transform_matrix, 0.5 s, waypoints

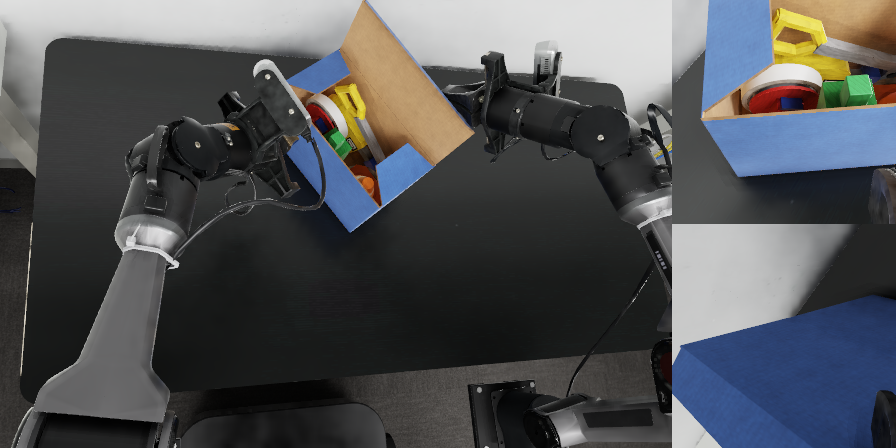R 475 -163 273, 62 41 -67, -56 -36 -74, 0. L 424 71 232, 35 -65 -67, -88 -47 -1, 0. Camera 163 197 850, 22 -27 -94, -12 -96 25
right matrix: 0.548 -0.562 0.620 0.475 -0.837 -0.359 0.413 -0.163 -0.010 -0.745 -0.667 0.273; gripper: 0.000
left matrix: 0.309 -0.885 0.348 0.424 -0.600 -0.466 -0.650 0.071 0.738 -0.008 -0.675 0.232; gripper: 0.000

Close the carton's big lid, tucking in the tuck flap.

right matrix: 0.539 -0.668 0.513 0.444 -0.842 -0.424 0.333 -0.087 -0.004 -0.612 -0.791 0.242
left matrix: 0.308 -0.886 0.347 0.424 -0.601 -0.464 -0.650 0.071 0.737 -0.008 -0.676 0.232
